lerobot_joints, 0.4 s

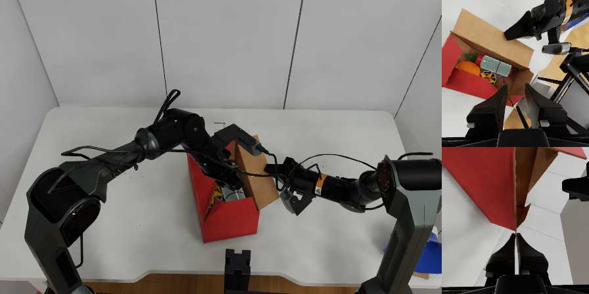R joints 3 108 -34 -62 -64 -87, 347 -108 142, 50 82 -27, -7 34 94, 3. L joints -39 100 -81 -18 59 16, 265 -1 214, 4 -41 -91, -77 -59 23, 33. Camera -235 9 980, 62 1 -79, 2 -100 0
{"right_j1.pos": 2.6, "right_j2.pos": 108.4, "right_j3.pos": -34.2, "right_j4.pos": -61.6, "right_j5.pos": -63.6, "right_j6.pos": -86.6, "right_grip.pos": 3, "left_j1.pos": -38.8, "left_j2.pos": 100.2, "left_j3.pos": -80.8, "left_j4.pos": -18.4, "left_j5.pos": 59.5, "left_j6.pos": 16.2, "left_grip.pos": 34}

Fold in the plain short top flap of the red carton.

{"right_j1.pos": 2.3, "right_j2.pos": 108.2, "right_j3.pos": -34.6, "right_j4.pos": -61.8, "right_j5.pos": -63.3, "right_j6.pos": -86.2, "right_grip.pos": 0, "left_j1.pos": -32.8, "left_j2.pos": 102.4, "left_j3.pos": -81.0, "left_j4.pos": -16.3, "left_j5.pos": 51.9, "left_j6.pos": 4.3, "left_grip.pos": 0}
